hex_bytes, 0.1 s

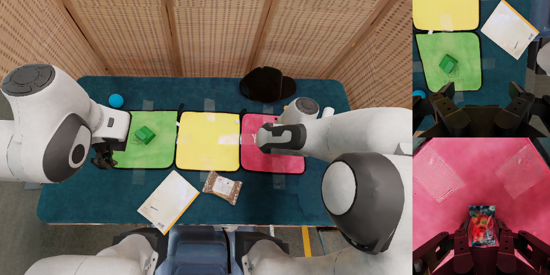R 302 860 299, 0 100 -1, -68 -1 -74, 38. L -260 568 179, -3 100 0, -6 0 -100, 85. Camera 879, 0 94 35, 100 0 0

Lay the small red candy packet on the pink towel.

805802805800800800EE3800800800800800800003
